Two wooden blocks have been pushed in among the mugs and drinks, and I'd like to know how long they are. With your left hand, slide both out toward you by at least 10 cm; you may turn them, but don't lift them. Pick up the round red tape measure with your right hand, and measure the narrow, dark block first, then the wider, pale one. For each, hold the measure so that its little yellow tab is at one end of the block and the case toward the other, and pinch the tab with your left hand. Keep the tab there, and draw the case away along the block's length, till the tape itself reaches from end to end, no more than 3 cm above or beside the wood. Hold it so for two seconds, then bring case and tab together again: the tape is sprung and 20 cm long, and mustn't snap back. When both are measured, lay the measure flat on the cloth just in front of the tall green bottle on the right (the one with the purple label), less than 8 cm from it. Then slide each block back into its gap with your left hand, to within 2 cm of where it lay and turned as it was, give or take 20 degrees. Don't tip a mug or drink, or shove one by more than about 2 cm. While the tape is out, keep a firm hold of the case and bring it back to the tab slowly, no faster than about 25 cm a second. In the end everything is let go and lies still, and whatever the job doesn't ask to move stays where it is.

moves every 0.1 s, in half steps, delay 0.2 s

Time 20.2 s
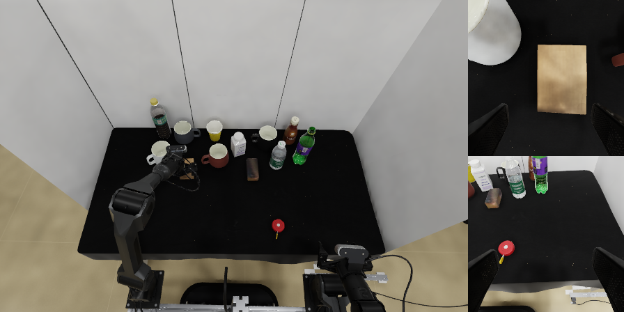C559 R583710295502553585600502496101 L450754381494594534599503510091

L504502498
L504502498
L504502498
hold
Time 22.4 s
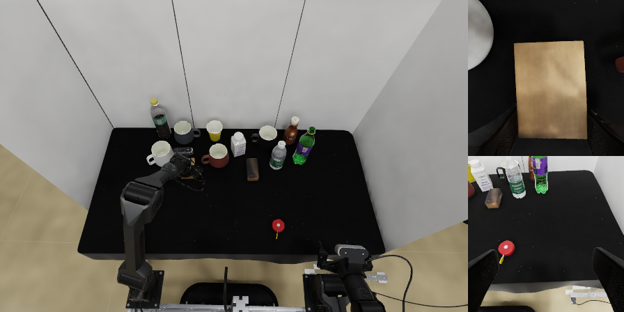C559 R583710295502553585600502496101 L454764384495594532600503507064

L503504418500544500493
L513504419498548500490
L520504426498550500490
L527504435498548500504
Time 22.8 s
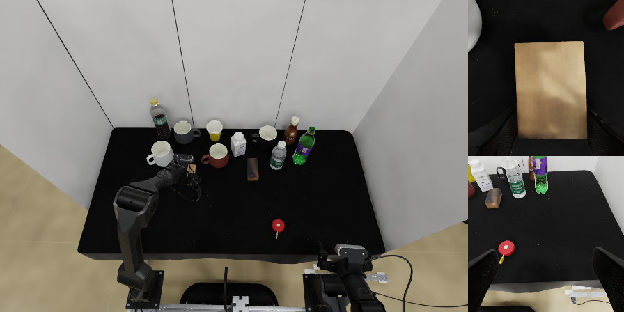C559 R583710295502553585600502496101 L454765376500594534600503492064

L531502441498548500500
L536504446498550500490
L540502448498550500490
L542502452498552500504
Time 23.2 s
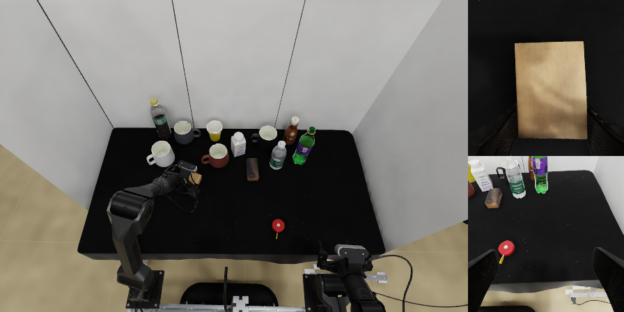C559 R583710295502553585600502496101 L457765366511594533592503462064

L543502455498550500500
L543504455498550500490
L544502451496552500490
L544504449494552499504
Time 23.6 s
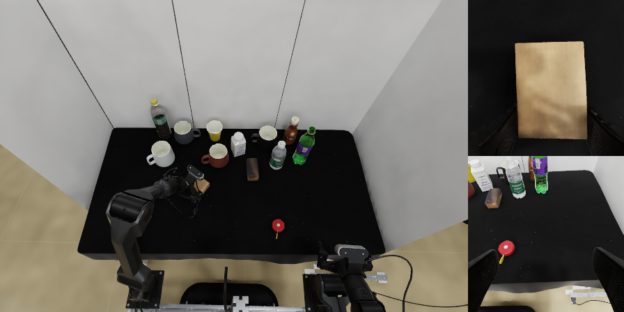C559 R583710295502553585600502496101 L463764361519594530579503438064

L544504449494552501500
L544504449494552501490
L542504452494548499490
L533504461494536499504
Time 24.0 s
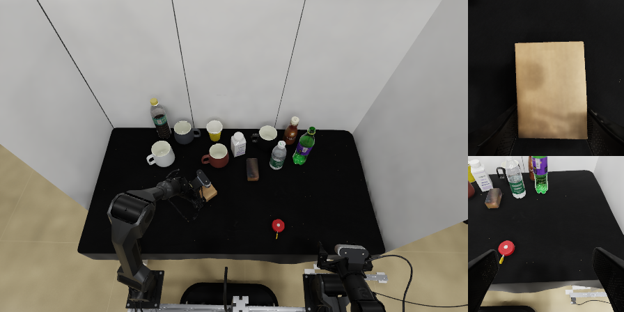C559 R583710295502553585600502496101 L469764356526593524561504421064

L528502467494530499500
L525502471494526499490
L523502472494524499490
L523502474494522499504
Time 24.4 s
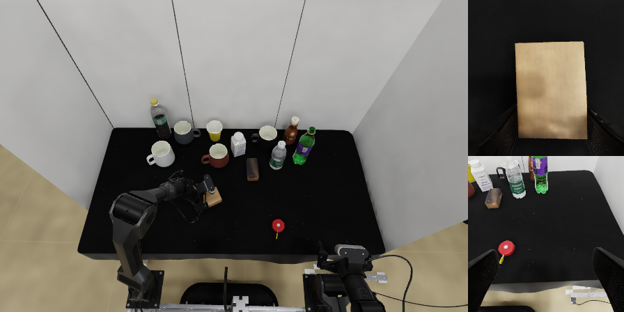C559 R583710295502553585600502496101 L474764352530594518541504409064

L519502478494518497500
L519502478494516497490
L521502476496518500490
L519502478496516500504
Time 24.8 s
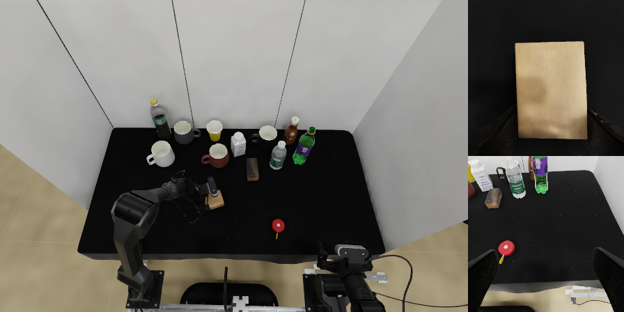C559 R583710295502553585600502496101 L476764350532594514531504405064

L514502481494510499500
L508502485494506499490
L506502485494504499490
L506502487496504500504
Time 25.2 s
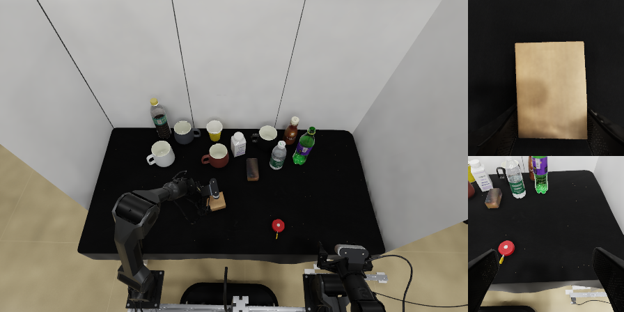C559 R583710295502553585600502496101 L478764349533594512526504403064

L506502487496504500500
L505502489496504500490
L503502490
L501502492496500500504
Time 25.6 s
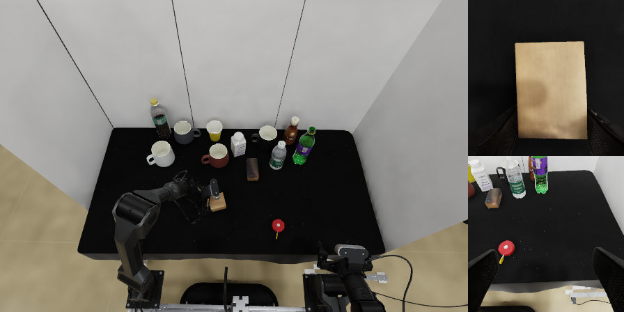C559 R583710295502553585600502496101 L478764348533594511524503403064

L501502494
L500502496498500500490
L500502496
L500502496498500500504
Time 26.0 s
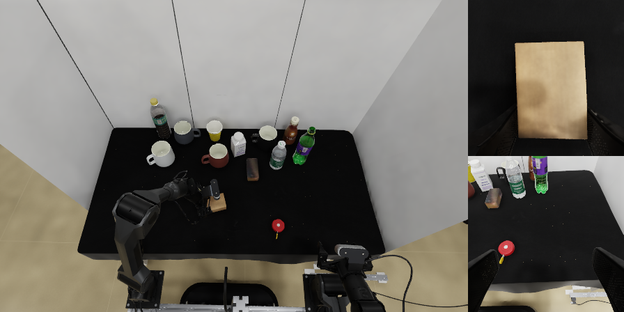C559 R583710295502553585600502496101 L479764348533594510524502403064

L500502496
L498502498500500500490
hold
L498502498500500500504
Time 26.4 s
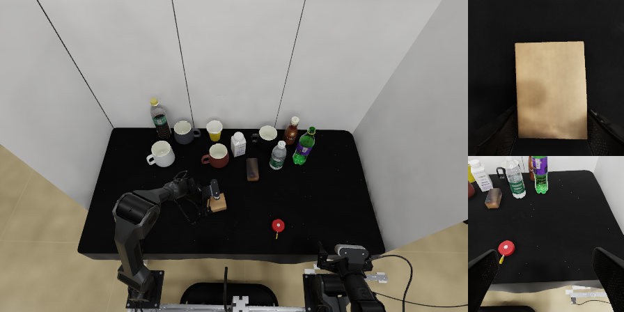C559 R583710295502553585600502496101 L479764347534594510524502403064

hold
L498502498500500500524
L498502498500500500524
L496474502502490500514
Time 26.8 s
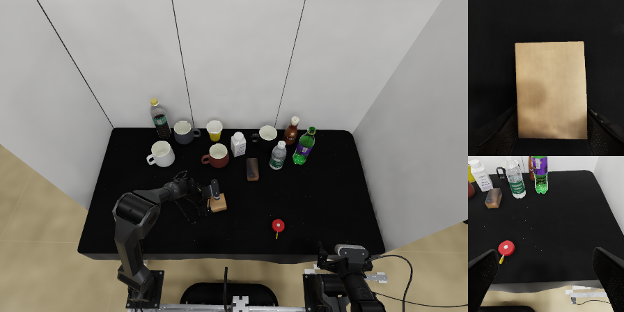C559 R583710295502553585600502496101 L479765347534594510524501403069

L493448505504480498500
L499422512506466497500
L506410517511458495500
L525424525511454495500
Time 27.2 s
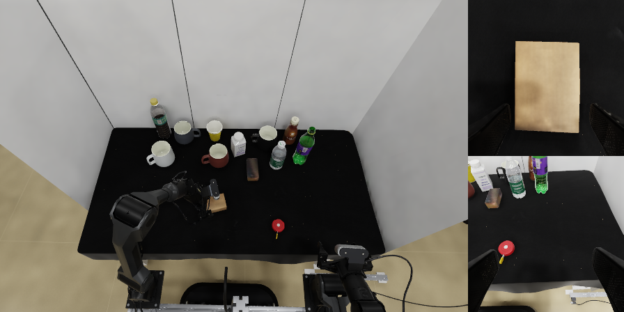C559 R583710295502553585600502496101 L478761346533594511530501405087

L542440535511452495500
L559458547513450493500
L570468554515448494500
L576476561515448492495
